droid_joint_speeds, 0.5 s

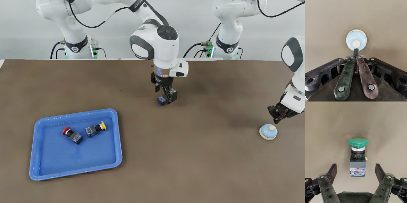R joints 19 20 29 -115 -15 133 -68, 401 43 33, 1 0 -100, 80 59 1, 80. L joints 4 6 -3 -120 0 127 2, 559 471 93, -1 -1 -100, 6 -100 1, 0. Camera 1040 -18 874, -59 1 -81, 1 100 1

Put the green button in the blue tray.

[0.01, 0.02, -0.01, -0.01, -0.02, 0.02, 0.01, 0.14, 0.00, 0.00, 0.00, 0.00, 0.00, 0.00, 0.00, 1.00]
